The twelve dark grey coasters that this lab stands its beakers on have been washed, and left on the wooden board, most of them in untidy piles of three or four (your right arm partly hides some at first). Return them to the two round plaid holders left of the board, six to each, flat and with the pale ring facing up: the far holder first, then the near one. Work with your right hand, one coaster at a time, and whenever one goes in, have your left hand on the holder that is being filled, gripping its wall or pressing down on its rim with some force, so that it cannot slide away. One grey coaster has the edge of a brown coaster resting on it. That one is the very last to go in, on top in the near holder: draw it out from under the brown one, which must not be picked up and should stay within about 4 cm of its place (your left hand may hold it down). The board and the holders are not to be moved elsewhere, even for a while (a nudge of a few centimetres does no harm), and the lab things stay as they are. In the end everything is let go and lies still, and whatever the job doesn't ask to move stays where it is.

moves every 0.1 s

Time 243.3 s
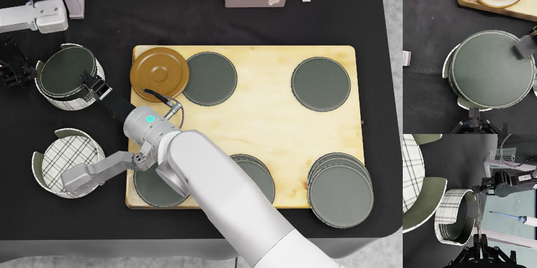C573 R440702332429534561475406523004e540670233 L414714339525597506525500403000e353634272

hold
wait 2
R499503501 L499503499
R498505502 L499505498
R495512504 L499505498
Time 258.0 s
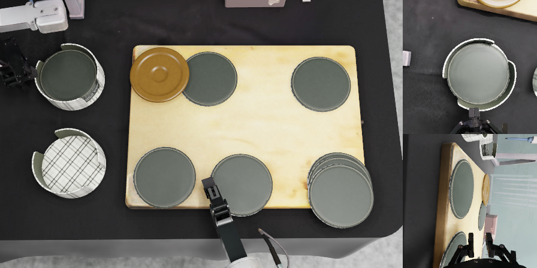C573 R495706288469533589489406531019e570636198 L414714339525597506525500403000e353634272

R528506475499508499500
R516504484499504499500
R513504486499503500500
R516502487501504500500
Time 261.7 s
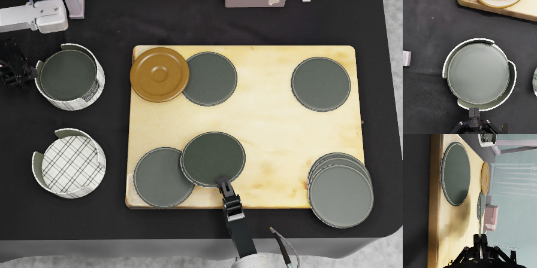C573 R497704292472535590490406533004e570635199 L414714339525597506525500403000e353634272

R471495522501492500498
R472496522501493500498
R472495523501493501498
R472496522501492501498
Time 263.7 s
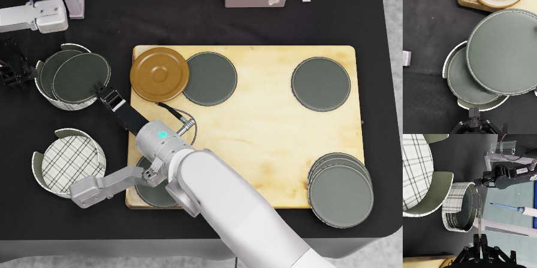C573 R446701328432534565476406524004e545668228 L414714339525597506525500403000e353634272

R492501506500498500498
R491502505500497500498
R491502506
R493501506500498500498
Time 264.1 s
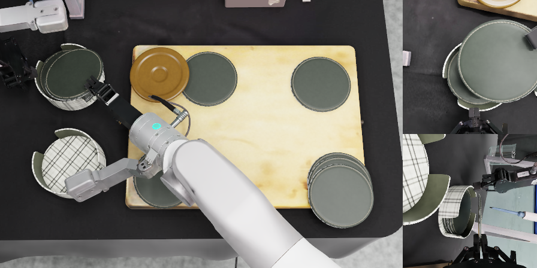C573 R443701330430534563475406523004e543669231 L414714339525597506525500403000e353634272

R493501505
R494501505500498500498
R494502504
R495501504501499499498
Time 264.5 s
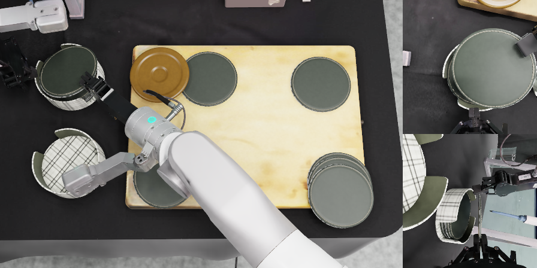C573 R441702332429534562474406522004e541669233 L414714339525597506525500403000e353634272

R497500502
hold
hold
hold
R500504500 L499503499
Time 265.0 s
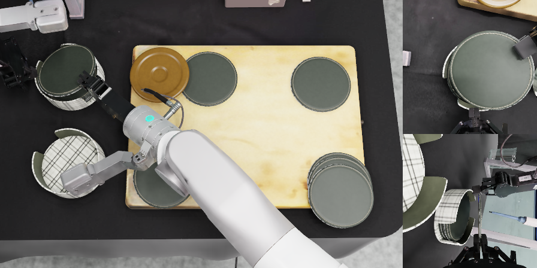C573 R440702332429534562474406522004e540670234 L414714339525597506525500403000e353634272

R499507501 L499505498
R495510503 L499505498
R492511505 L499505498
R493508505 L499505498
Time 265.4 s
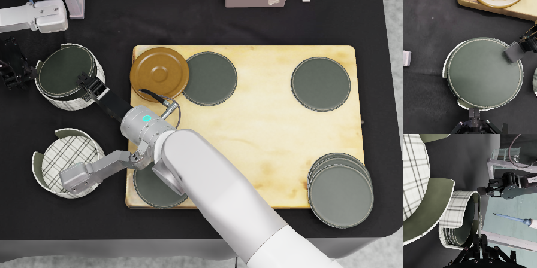C573 R438706334429534562474406522004e538670235 L414714339525597506525500403000e353634272

R496506504 L499505498
R498505501500499501518 L499505498
R499505500499499501518 L499505498
R502504499499500500514 L499505498
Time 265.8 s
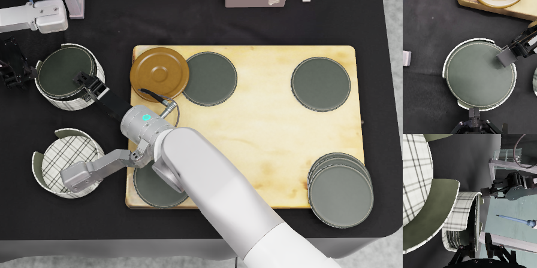C573 R438708334428534561474406522018e537671235 L414714339525597506525500403000e353634272

R503501498 L499505498
R507500493 L499505498
R512498489 L499505498
R515488488 L499505498
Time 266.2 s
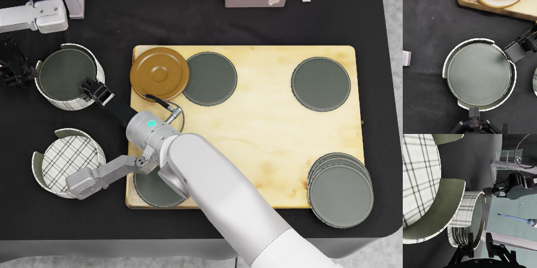C573 R441707331428535560474406523020e540670233 L414714339525597506525500403000e353634272

R517479488 L499505498
R523485486501503500500 L499505498
R529496484501506500500 L499505498
R531503481500507501500 L499505498
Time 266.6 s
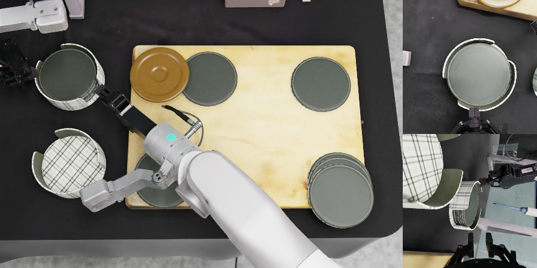C573 R450703326432534565475406523020e548666226 L414714339525597506525500403000e353634272

R531502481500507501500 L499505498
R531502481500507500500 L499505498
R531502481501507500500 L499505498
R530502481501507501500 L499505498
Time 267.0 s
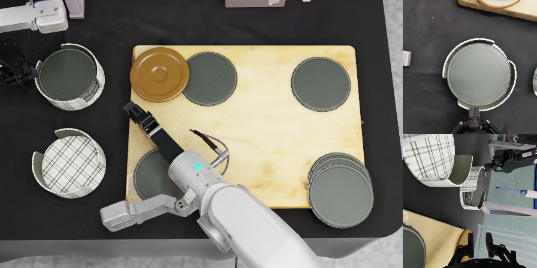C573 R463704319438532572479405524020e556661216 L414714339525597506525500403000e353634272

R531503481500507500500 L499505498
R531503481500507500500 L500502499
R531502481500507500500 L500500500
R530503481500507500500 L500494499
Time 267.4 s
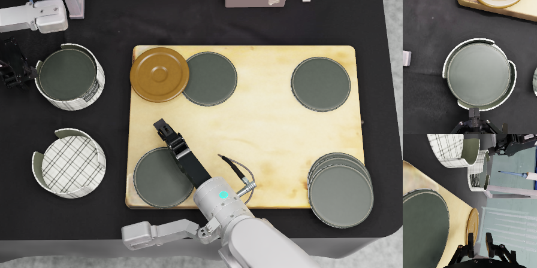C573 R475705312446531578482405525020e562654208 L414714339525597506525500403000e352634272

R530502481500506500500 L500489499
R530503481500506500500 L501488493500499499500
R531503481500507500500 L502489488501498499500
R530503481500507500500 L503492483501498499500
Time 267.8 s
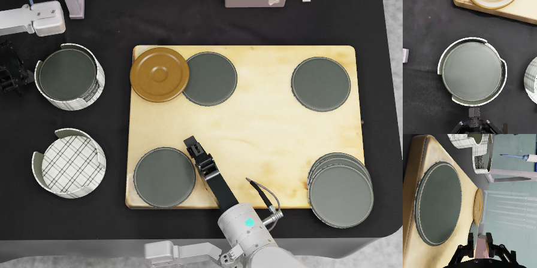C573 R487706305454530584485405526020e567645203 L414711335524597507526500404000e349633270

R530503481500507500500 L504494481500498499500
R530503481500507500500 L503495481500497500500
R530503481500506500500 L503495481
R530503481500506500500 L504496481500498499500e489499492
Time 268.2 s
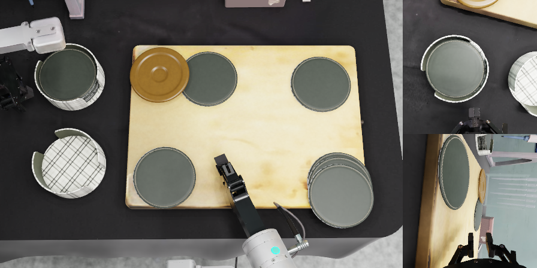C573 R500706298462529588489404526020e570635201 L416709327524597508530500405000e345634267

R530503481500507500500 L503496481e489499492
R529504480499506500500 L501497481500498500500
R529503481499506500500 L503497481
R529503482500506499500 L504496481500498499500
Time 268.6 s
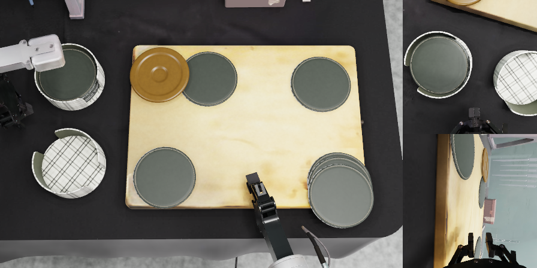C573 R512707291471528592492404527020e572627203 L416709320524597508532500405000e341636263

R529504481500506499500 L503496481500497499500
R531504481500507499500 L503496481
R531504482500507499500 L503497481500498499500
R531505482500506499500 L503497481501497499500
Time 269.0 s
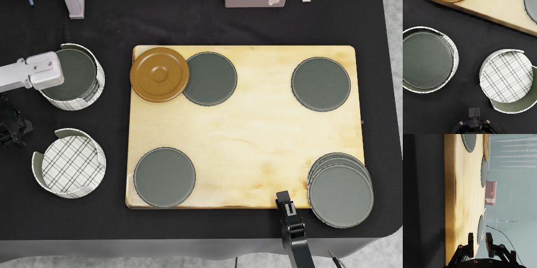C573 R524708284481527594495404526020e573622205 L417708312525597509536499407000e338637260

R531505481500506499500 L503497481
R531505480499507500500 L499497482501499501500
R530505480499507500500 L500496483500498501500e492482501
R517504488499503499500 L500497490e496485503
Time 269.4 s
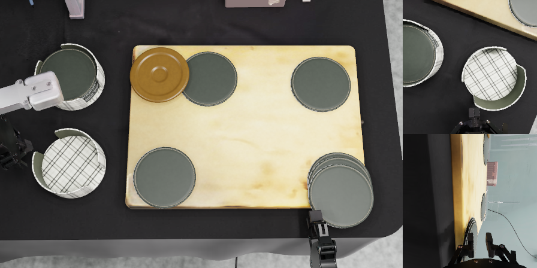C573 R536709277490526596497404526020e574619207 L418708304524597509539499408000e335632259

R515504489499502499500 L500497493
R518502489500504500500 L501497491501499500500
R519503488500504500500 L502498488
R511502493 L501498494
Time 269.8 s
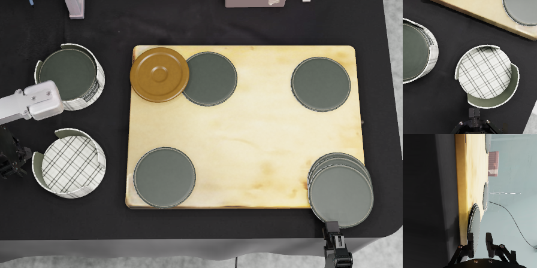C573 R542709273494526596499403526020e574618208 L418708301524597510540500408000e334631259

R509502494500502499500 L500500494500499500500
R510501494 L500500494e498490502
R510502493499502500500 L501500493e498488503
R508502495 L499498498
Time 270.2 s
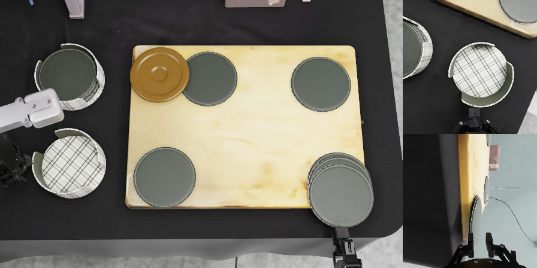C573 R545710271497526597499403526020e574618208 L418709298523597510541500409000e333628259

R507501496500501500500 L500498498
R507501496500502499500 L501499497
R507501495 L502499497500499499500e499487504
R506501495 L501499497e499484505
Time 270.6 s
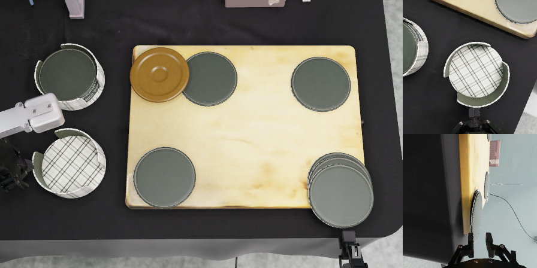C573 R548710270499526597500403526020e574618208 L419709296524597510541499409000e333627259

R504501497 L498497501
R502501499 L500497501
L501498501
L501498501
L501498501
L501498501
L500498501
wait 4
R499505505 L500503500
